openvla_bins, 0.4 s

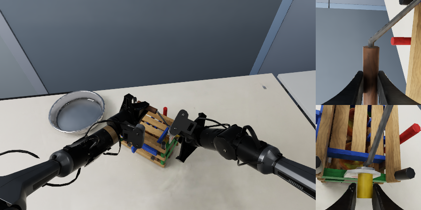R 70 103 683, -44 13 89, 49 -80 36, 16. L -43 9 667, 64 -43 63, -10 77 63, 17. Camera 746, 0 -65 -76

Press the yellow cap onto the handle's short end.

128 127 128 129 128 129 85 129 128 128 127 131 129 9
